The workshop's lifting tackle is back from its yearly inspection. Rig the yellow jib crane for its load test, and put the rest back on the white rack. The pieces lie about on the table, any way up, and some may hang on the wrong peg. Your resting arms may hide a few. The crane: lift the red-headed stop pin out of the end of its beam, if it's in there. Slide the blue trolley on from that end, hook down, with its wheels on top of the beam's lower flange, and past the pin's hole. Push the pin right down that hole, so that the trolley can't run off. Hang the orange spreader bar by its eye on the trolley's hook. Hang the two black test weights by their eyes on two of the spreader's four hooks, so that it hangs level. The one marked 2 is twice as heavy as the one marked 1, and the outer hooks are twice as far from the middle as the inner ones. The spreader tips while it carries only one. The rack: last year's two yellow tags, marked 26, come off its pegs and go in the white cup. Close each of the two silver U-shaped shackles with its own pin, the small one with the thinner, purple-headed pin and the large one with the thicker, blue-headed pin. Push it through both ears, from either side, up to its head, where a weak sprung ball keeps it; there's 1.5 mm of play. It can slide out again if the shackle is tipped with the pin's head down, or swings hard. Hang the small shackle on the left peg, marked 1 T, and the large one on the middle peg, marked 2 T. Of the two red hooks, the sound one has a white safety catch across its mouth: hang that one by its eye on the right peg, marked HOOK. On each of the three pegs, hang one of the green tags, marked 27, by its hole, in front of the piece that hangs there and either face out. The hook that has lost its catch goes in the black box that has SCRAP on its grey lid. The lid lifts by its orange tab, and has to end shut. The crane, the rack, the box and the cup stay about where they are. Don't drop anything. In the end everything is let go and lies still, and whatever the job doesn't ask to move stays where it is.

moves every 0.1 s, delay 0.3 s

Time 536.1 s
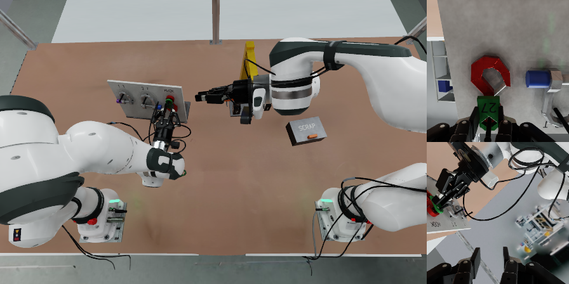C569 R489637340403524506480435426034e626564268 L453689366512496599401500512028e422577271

hold
L500501499500500500514
L500501499500500500511
L500501499501500500511
L500500499501500500507
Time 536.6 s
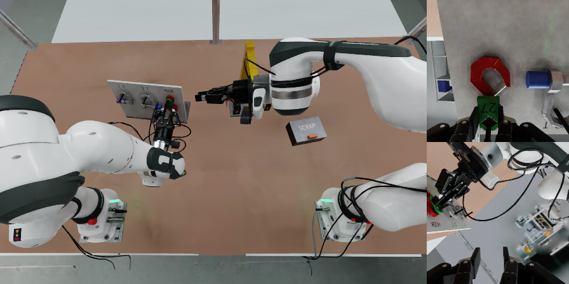C569 R489637340403524506480435426034e626564268 L453689366512496599401500512028e422577272

hold
hold
hold
hold
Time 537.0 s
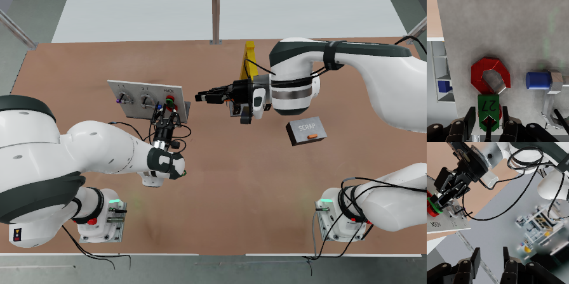C569 R489637340403524506480435426034e626564268 L453690366512496599401500512039e423578272

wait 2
L499498500
L498499490
L497500482
L495501476
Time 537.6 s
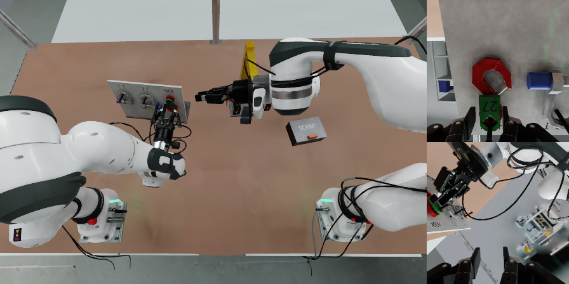C569 R489637340403524506480435426034e626564268 L453690366512495599401500512039e423578272

L492500477
L491499478
L491498480
L491497481
